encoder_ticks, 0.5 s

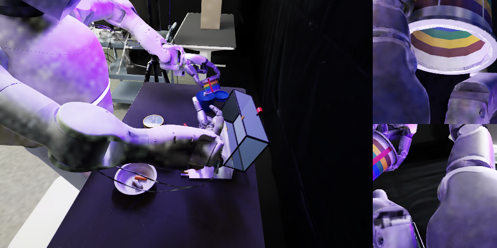R joints 75 -10 -11 41 -15 38 14, 480 109 192, -55 82 13, -58 -49 64, 82, tips -60 -46 196, -60 -146 201, -27 -77 97, -7 -80 92, 12 -87 82. L joints 59 -79 5 98 -77 -35 -5, 497 338 171, 53 -48 -70, 81 53 25, 67, tips -55 55 191, -56 140 198, -27 81 97, -7 82 90, 12 88 79. Camera 516 -567 653, -10 77 -63, 99 13 0
2906,1929,1922,2514,1880,2478,2205,82,-60,-46,196,-60,-146,201,-27,-77,97,-7,-80,92,12,-87,82,2724,1150,2105,3163,1173,1646,1986,67,-55,55,191,-56,140,198,-27,81,97,-7,82,90,12,88,79

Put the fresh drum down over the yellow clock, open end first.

2906,1929,1922,2514,1881,2479,2206,84,-60,-46,196,-60,-146,201,-27,-77,97,-7,-80,92,12,-87,82,2230,1330,2514,3291,1013,1373,1941,55,-55,54,191,-56,140,198,-27,81,97,-7,82,90,12,88,79
